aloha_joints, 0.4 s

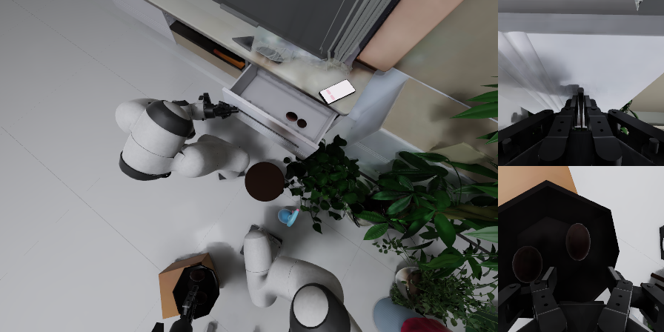R joints 33 -34 31 -152 -2 107 -5, -299 -287 82, 17 36 -92, 41 82 40, 59. L joints -35 26 -107 -162 -42 90 8, 127 475 101, 96 -26 -3, 3 2 100, 8. Camera 33 -1 825, 9 22 -97, 94 -33 1
[-0.615, 0.452, -1.874, -2.823, -0.740, 1.579, 0.137, 0.09, 0.568, -0.591, 0.533, -2.658, -0.035, 1.868, -0.092, 0.70]

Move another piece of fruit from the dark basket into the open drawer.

[-0.620, 0.448, -1.868, -2.825, -0.728, 1.569, 0.143, 0.00, 0.533, -0.490, 0.544, -2.751, -0.100, 2.060, -0.050, 0.58]
